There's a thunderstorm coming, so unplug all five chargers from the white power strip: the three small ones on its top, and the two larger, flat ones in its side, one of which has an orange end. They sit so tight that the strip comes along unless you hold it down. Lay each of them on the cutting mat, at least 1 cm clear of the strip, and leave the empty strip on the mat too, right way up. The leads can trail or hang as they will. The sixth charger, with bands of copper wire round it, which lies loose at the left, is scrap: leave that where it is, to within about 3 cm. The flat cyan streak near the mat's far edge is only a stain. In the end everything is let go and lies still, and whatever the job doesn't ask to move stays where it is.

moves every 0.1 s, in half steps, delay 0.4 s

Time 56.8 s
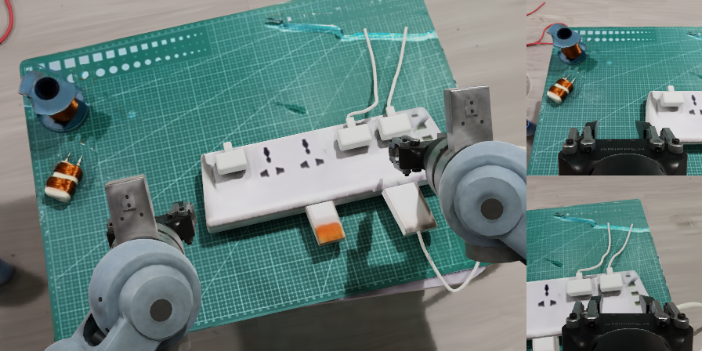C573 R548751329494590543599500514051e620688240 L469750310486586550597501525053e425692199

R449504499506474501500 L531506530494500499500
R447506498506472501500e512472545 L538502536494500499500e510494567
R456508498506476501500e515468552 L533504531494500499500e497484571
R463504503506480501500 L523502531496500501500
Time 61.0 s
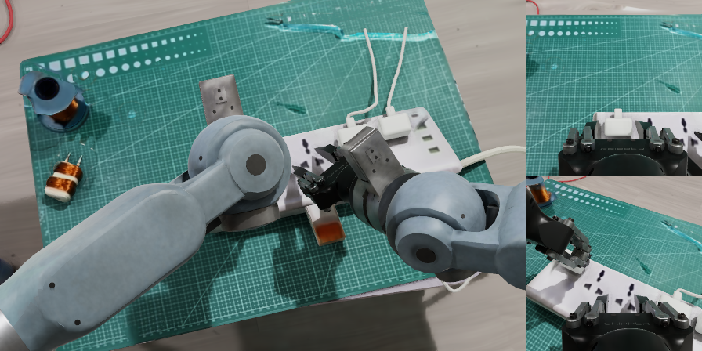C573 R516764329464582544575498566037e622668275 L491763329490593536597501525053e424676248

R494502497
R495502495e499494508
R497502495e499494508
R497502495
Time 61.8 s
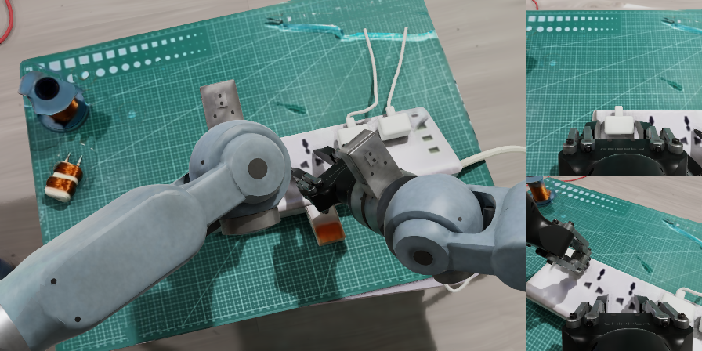C573 R515765329464582544575498566037e621668275 L491765329489593536597502525053e423675249

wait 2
R501508496 L502500500500500500464
R501514494 L504502501500500500464
R506518491 L504500501500500500475
R512522488 L502500500500500500480
R515522483 L501494504500500500480
R520520479 L501488508500500500480
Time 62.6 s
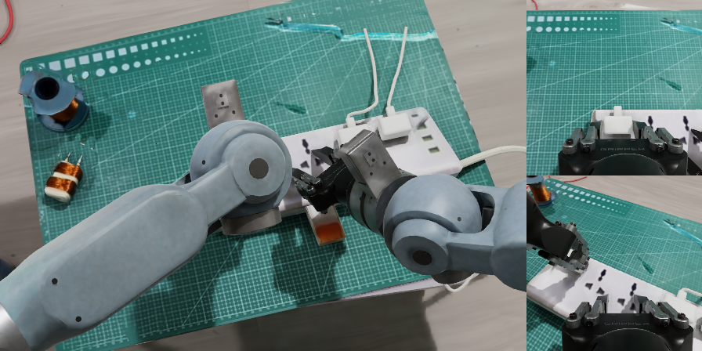C573 R515765329463582544575499566036e621669276 L491765329489593536597501525041e424675249

R520520481 L501476506e493482515
R518520481495500495500 L501464504e489478516
R517520485495500495500 L503450507
R519520487 L502444509
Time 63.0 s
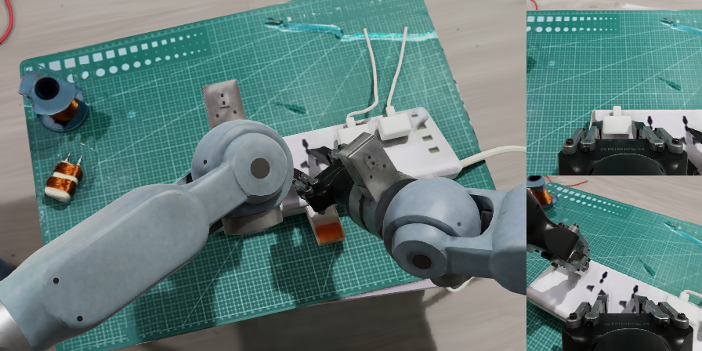C573 R514766329462581545575499566036e621669275 L491765329489593536597502525039e424675249

R513510496 L497458526518500503490
R506498503 L488472541533500508490
R506498503 L489494539535502509490
R508500503 L491508539533502508490
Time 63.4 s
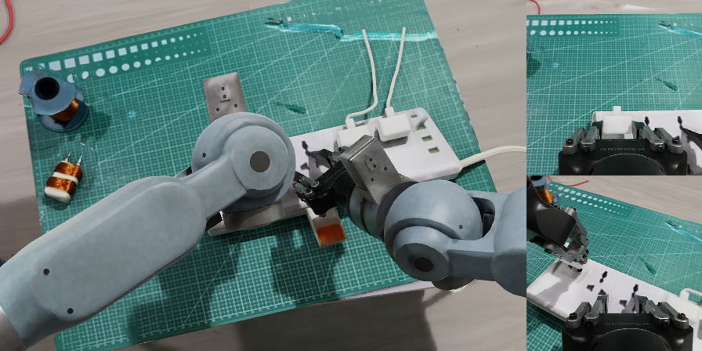C573 R514766328461581545575500566036e621669275 L492759329489593535597502525039e422672251

R506500503 L486510544533500508490
R506500503 L484512544533500508490
R506500503 L486516542531500508490
R508500503 L486520540531498508490
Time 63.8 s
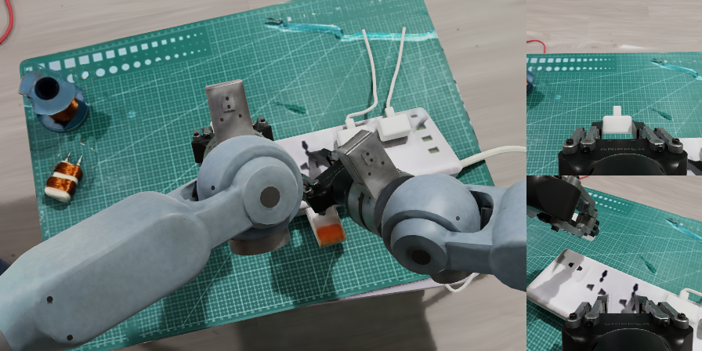C573 R514766328463582543575500566036e621668276 L490753339485581556597501525039e421672250

R506500503 L489528528519498506490
R506500503 L489540514508500503490
R506500503 L490536510
R504500503 L494536501
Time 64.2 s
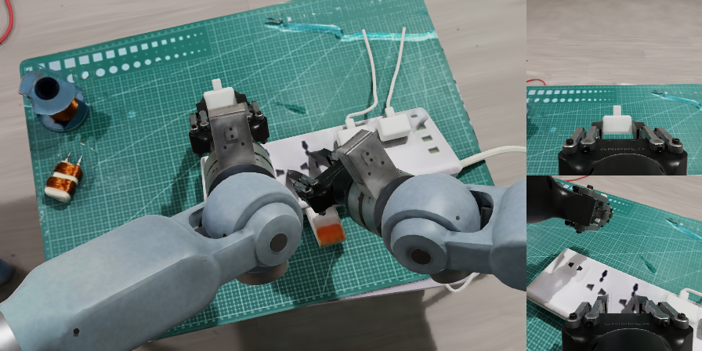C573 R514766328463583543575500566036e621668276 L487754350481563575597500525039e423675248

L498532498e516518489
Re501492508 L498528500e514518488
Re501490508 L494518499
L494512501
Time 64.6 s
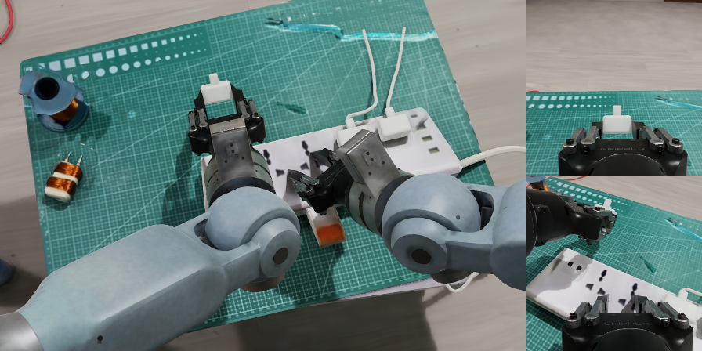C573 R515765328463583543575500566036e621668276 L486761354480557580597500525039e426678247

L497512504
L498512502
L498512500
L498514500
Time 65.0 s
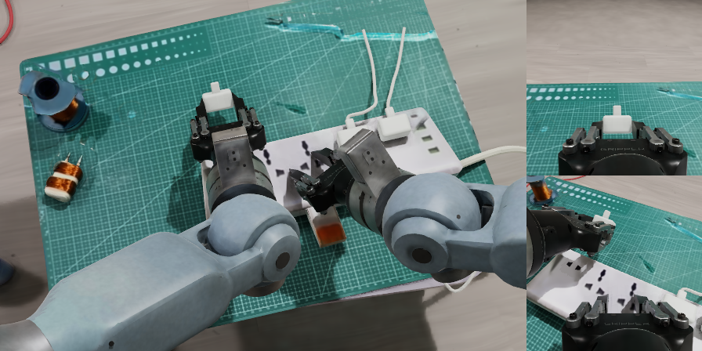C573 R515765328463583543575499566036e621668277 L486766353480557579597500525039e428681246

L498510500
L498510500
L498512500
L498510498
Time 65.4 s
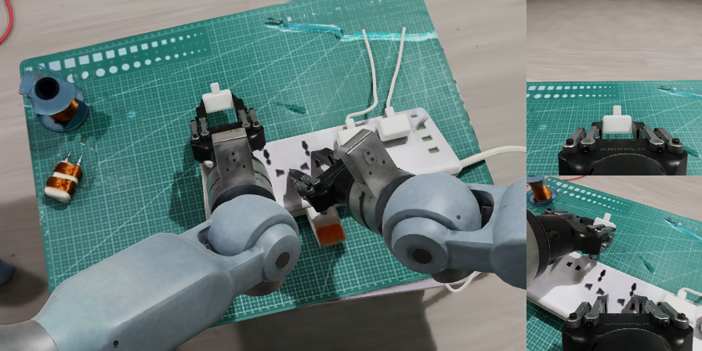C573 R515765328463583543575499566036e621667277 L486768354480557580597500525039e429681246

L498504498
hold
hold
R510494490494506497518 L498500500500500500514
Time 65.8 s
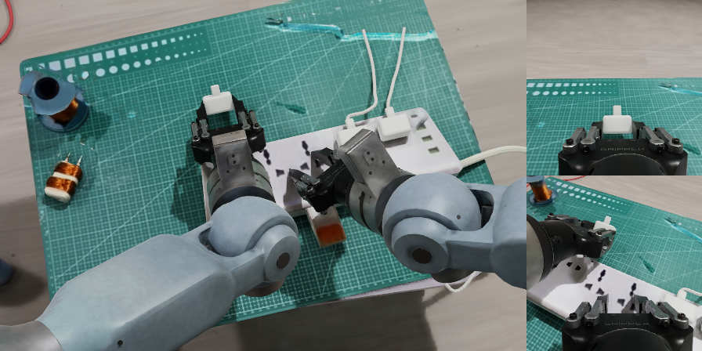C573 R515765328463583543575499566036e621667277 L486770354480557580597500525039e430682246

R520486481489512494518 L498500500500500500512
R515480472485514493512 L501476494498510502509
R506474469485514495500 L504454489495520503500
R500472469485514495500 L510444490498524502500
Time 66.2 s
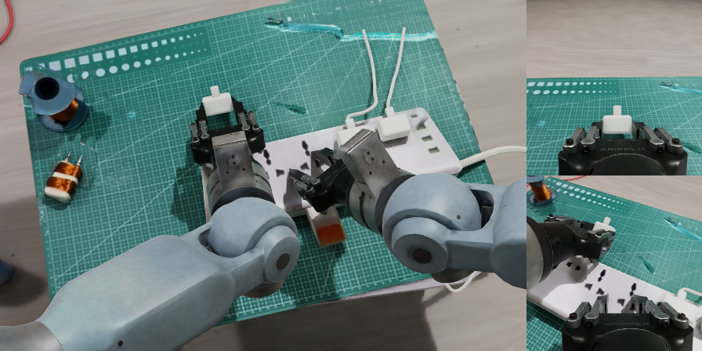C573 R516765328464583543576499565039e621667277 L486770354480557579597500525039e430682246

R496476465485516495500 L521448488498528502500
R490482466487514495500e481502517 L526468480495532503500
R488488463487512495500e478498520 L528480483495536503500e459472488
R489488472491510496500 L528490483495538503500e466474488
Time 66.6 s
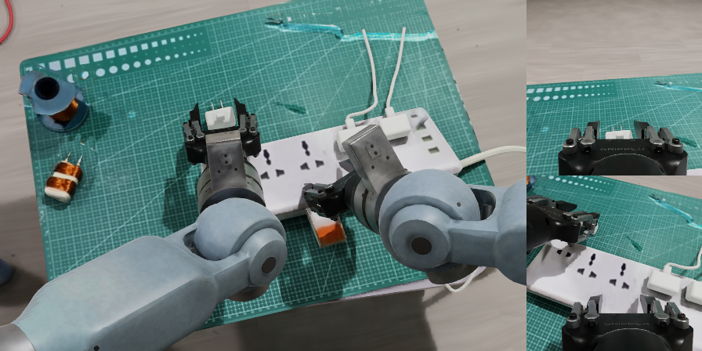C573 R522764322476590536583500555053e621667277 L486765351486559580599502516049e424678245

R489490472491510496500 L523494484495534503500
R491492472491510496500 L523494486495534503500
R488492475490510498500 L528496483495536503500
R490498480492508501500e485494516 L521498484495536505500
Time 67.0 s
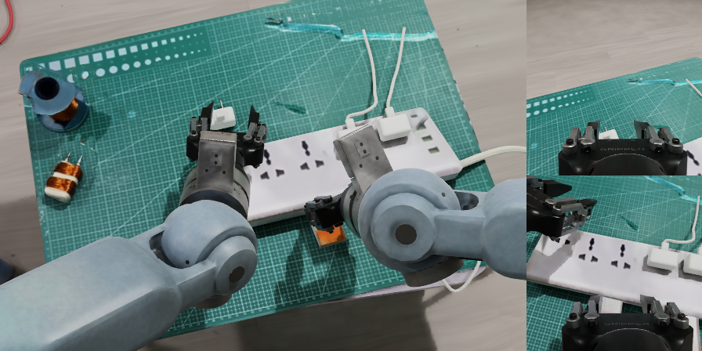C573 R524762314485595528589500545053e618668279 L492760346505562579600504491049e415672244

R488500486496506501500e487492518 L523498484495536505500
R491506492 L521496486495536505500
R489510494 L519498487495536505500
R490512498 L516498489497534506500e494480511
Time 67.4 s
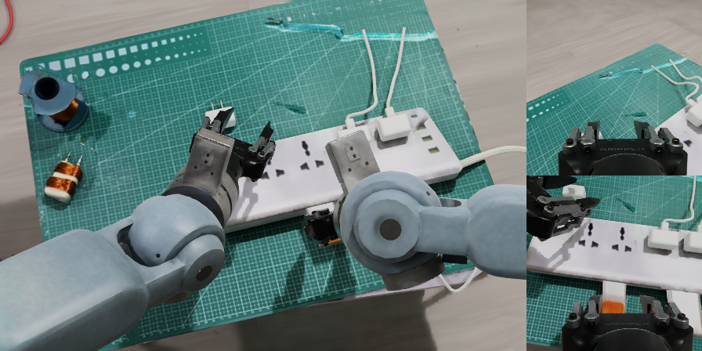C573 R524762308491597521592500538053e615670279 L498760341524565572593505465049e410666244

R491512496 L517500487495534505500e498484512
R488510498e490496510 L521500486495534503500
R488508498e490494512 L520496493497534504500
R489504502 L523498488495536505500
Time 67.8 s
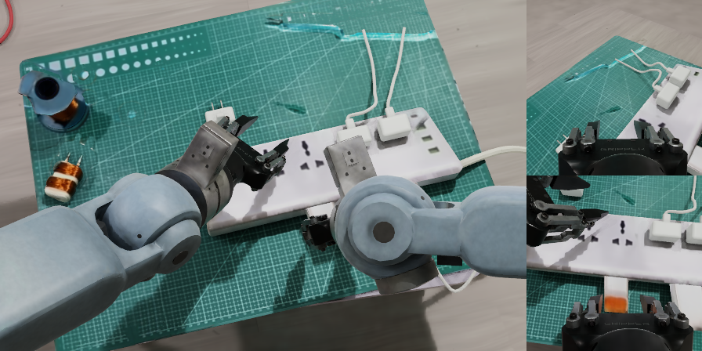C573 R524764306493598520593500536053e614669281 L504760335541568560580505440049e408659247

R487506502 L520498490495536505500
R487506502 L518498493497532506500
R488504498 L516502493497530506500
R488504498 L514508492497526504500
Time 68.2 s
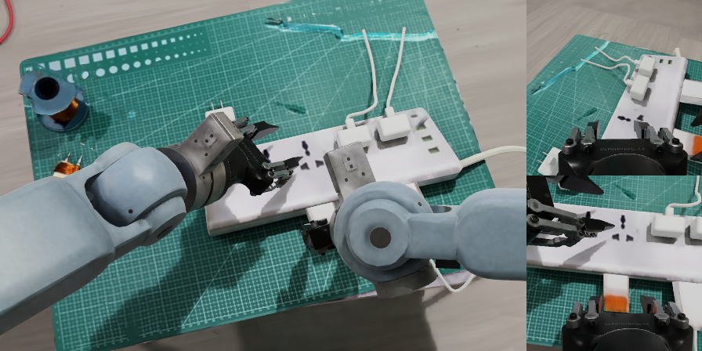C573 R525767306493598520593500536053e613669282 L509760330554571545561504421049e408656252

R486504497 L508512499498520502500e519502518
R488500500 L500510502498510502500e511506506
R488496500 L499508506500504502500
R488494500 L502512500500504500500
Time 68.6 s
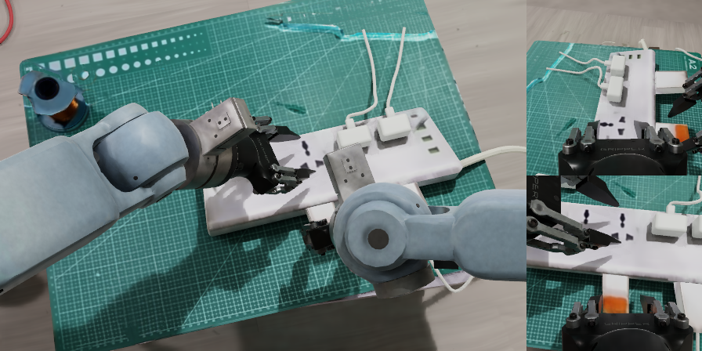C573 R525769306493598520593500536053e613669282 L514760326561574528539502408049e412652258

R488494500 L502510500
R488494500 L496514499498504502500
R490496500e494494509 L498516500498506502500
R492496499e494494511 L497510504
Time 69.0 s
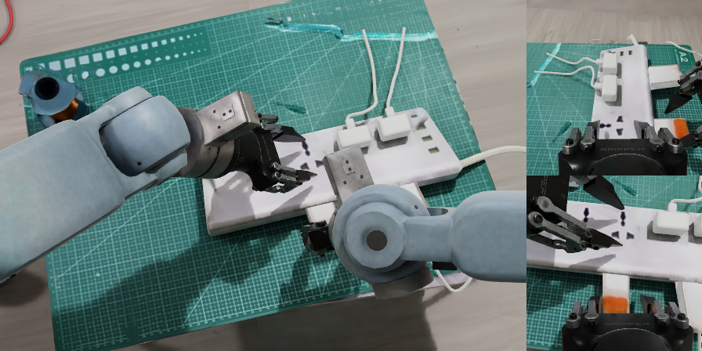C573 R525770306493598520593500536053e613670282 L514762326562575522532502405049e415652261

L495508503500504502500
L498510500
L497506504
L497502504
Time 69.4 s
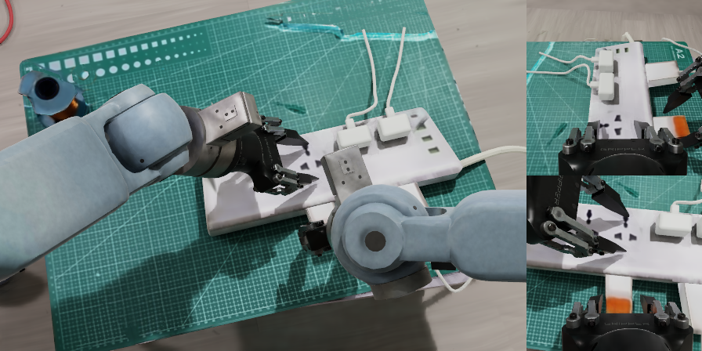C573 R523770306492598520593500536053e612669282 L514764325563575519529501404049e417653262

hold
hold
hold
hold
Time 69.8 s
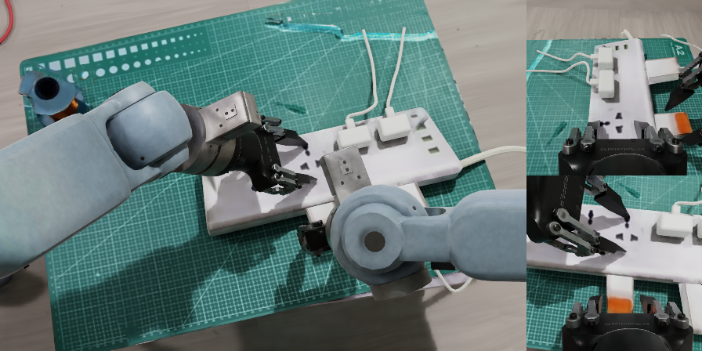C573 R523769306492598520593500536053e612669283 L514766325563576518527501404049e418653263

R498502500498500500462 L496510501
R496502499500500500462 L494518501
R498500502500500498472 L490522498
R498498502500502500481 L485524493
R500502488500502500481 L481524490
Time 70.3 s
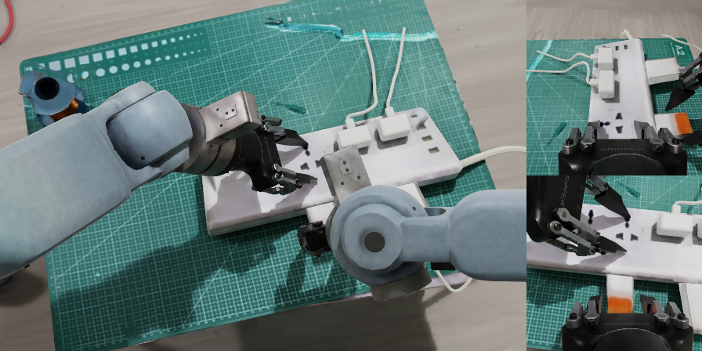C573 R523769305492598520593501536048e612669283 L514766326563575518527501404049e418654263

R502508476500500500481 L479524490
R507508465 L479524490
R511508453 L479524490
R514508448 L479524490
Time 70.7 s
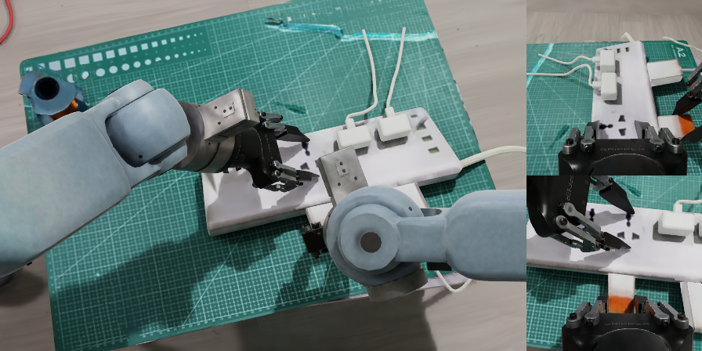C573 R523770305492598520593500536035e611669283 L515766327565574518526501403050e418654263

R514510446494498499490 L479524492
R510508465 L485514493
R511502484 L489508494
R510500490 L493504495
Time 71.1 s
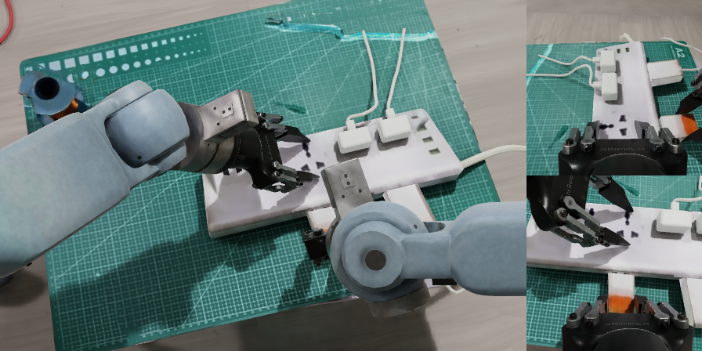C573 R524770302492597522594500535035e612670281 L515766327565574518526501403050e418654263

R508502491 L495502495
R508504491 L495504495
R512506490 L494504497
R512504492 L494504497
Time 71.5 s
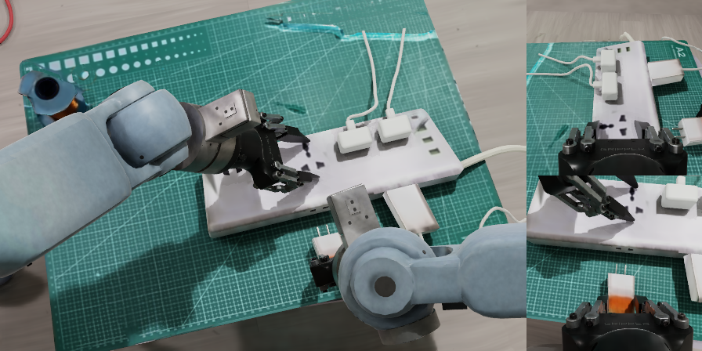C573 R525771295492598520593501536035e614670280 L515766326564575518526501404050e418654263

R509508494 L494504497
R509510496e501494504 L494504497
R509508496e501492506 L494504497
R508504503 L496504497
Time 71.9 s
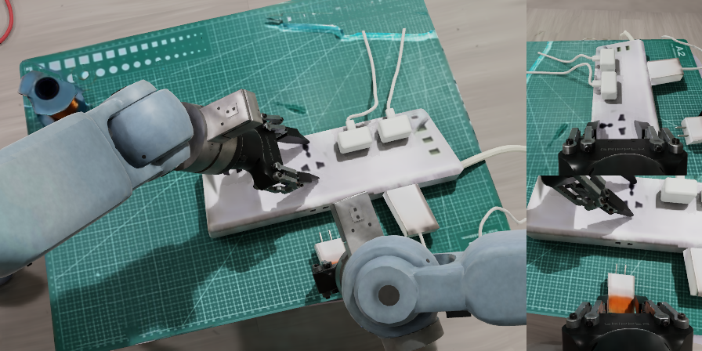C573 R526771293492598520593501536035e615671279 L515766326563575518527501404050e418654263

R505502505 L496504499
R506502503 L496502499
R506502501 L496502499
R506502501
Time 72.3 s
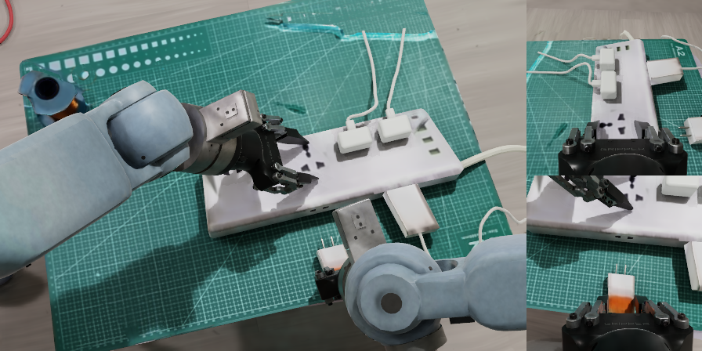C573 R526772292491598520593501536035e615670279 L515766326563575518527501404050e418654263

R504502503
hold
hold
hold
hold
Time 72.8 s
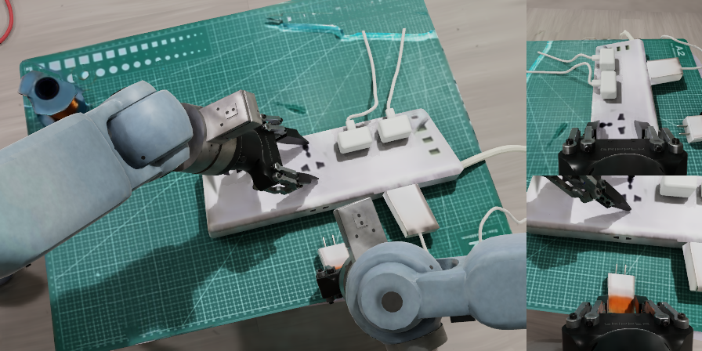C573 R527772292492598520593500536035e615670280 L515766326563575518527501404050e418654263

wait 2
R500498500500500500517
R500498500500500500517
R500474500500502500514
R500450500
R497420516502504502500
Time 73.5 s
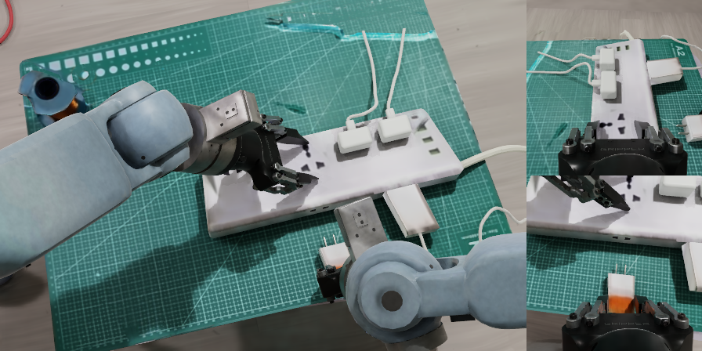C573 R527772293492598520593500536036e615670280 L515766326563575518527501404050e418654263

R497404526
R499436551504504503500
R500474567
R510498567500506500500
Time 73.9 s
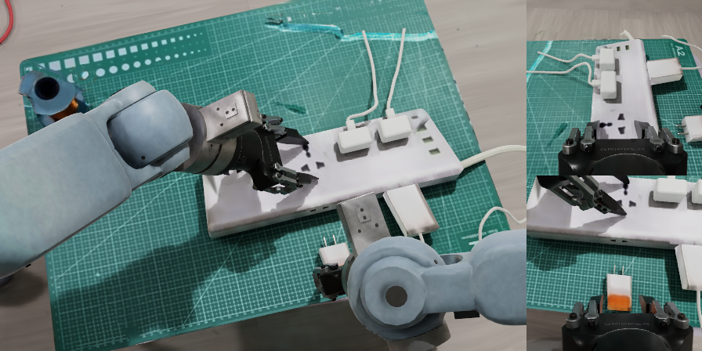C573 R528766293493598520594500534051e616668280 L515766326563575518527501404050e418654263

R510498575502506498500
R510498577502506498500
R506498554
R505498550
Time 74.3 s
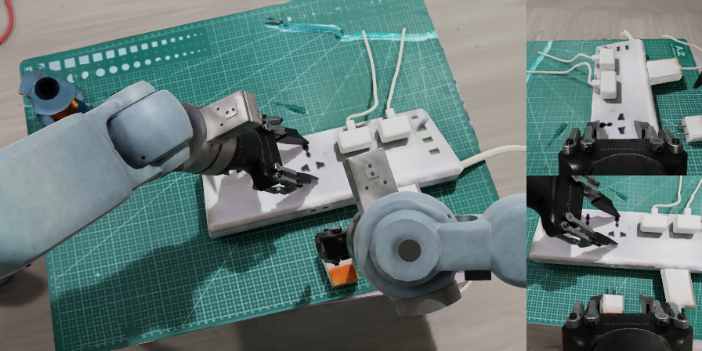C573 R528756302492598520595501532051e618663283 L515766326563575518527501404050e418654263

R504500554500502502500
R506498564
R506500558502504500500
R505500550
